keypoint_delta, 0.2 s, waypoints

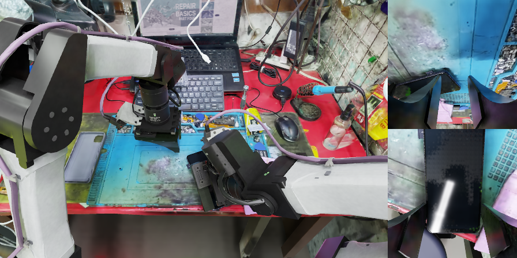R 61 540 290, -25 77 59, 92 0 39, 75. L -49 512 410, 0 100 -1, 6 1 100, 38. Camera 558, 0 75 67, 100 0 0

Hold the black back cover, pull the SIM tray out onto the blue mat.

R497497500542504515469504481 L500500500500500495500500504
